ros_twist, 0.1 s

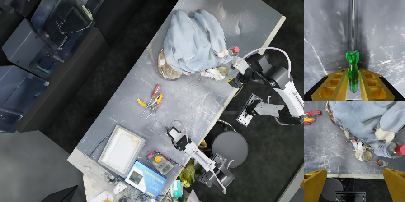R 278 -278 298, 44 1 -90, -2 -100 -2, 94. L 288 172 15, -6 -1 -100, -7 -100 1, 16. Camera 528 134 1356, 3 -5 -100, -85 -53 0

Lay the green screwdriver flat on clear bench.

right_twist: {linear: {x: 0.000, y: 0.000, z: 0.000}, angular: {x: 0.00, y: 0.00, z: 0.00}}
right_gripper: {position: 0.094}
left_twist: {linear: {x: 0.000, y: 0.000, z: 0.000}, angular: {x: 0.00, y: 0.00, z: 0.00}}
left_gripper: {position: 0.000}
